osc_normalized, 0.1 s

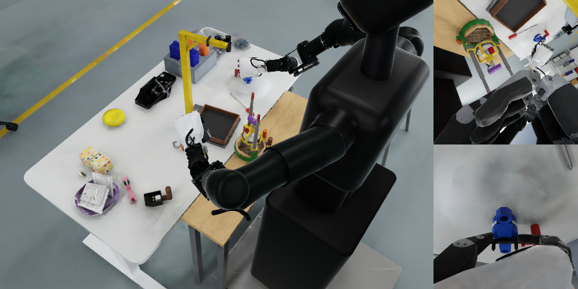R 546 -282 63, 30 -40 -87, 80 60 0, 30, tips -15 119 192, -16 175 200, -26 128 150, -48 134 143, -69 139 137. L 371 207 278, 0 -84 -54, 85 -29 44, 18, tips 57 136 191, 60 177 200, 60 135 146, 80 139 136, 101 145 128. Camera -145 775 1143, 40 -48 -78, -77 -64 0

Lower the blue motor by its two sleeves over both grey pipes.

[-0.002, -0.001, -0.004, 0.000, 0.000, 0.000, 0.27, 0.000, 0.000, 0.000, 0.000, 0.000, 0.000, 0.000, 0.000, 0.000, 0.000, 0.000, 0.000, 0.000, 0.000, 0.000, 0.000, 0.000, 0.000, 0.000, 0.000, 0.000, 0.54, 0.000, 0.000, 0.000, 0.000, 0.000, 0.000, 0.000, 0.000, 0.000, 0.000, 0.000, 0.000, 0.000, 0.000, 0.000]
